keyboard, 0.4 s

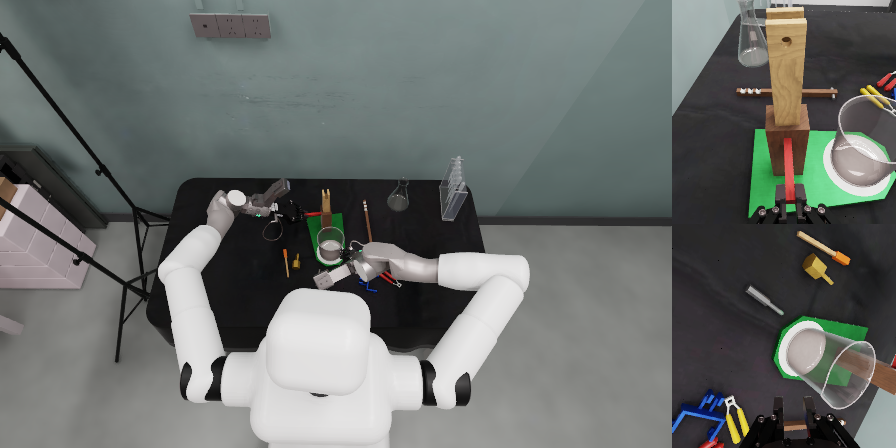R 46 1116 542, -25 86 44, -42 -50 76, 19. L -89 1129 726, 86 49 14, 16 0 -99, 8. Camera 1243, 1 85 52, 100 -2 0

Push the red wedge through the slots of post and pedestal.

R> x1 L> d14 w2 x4
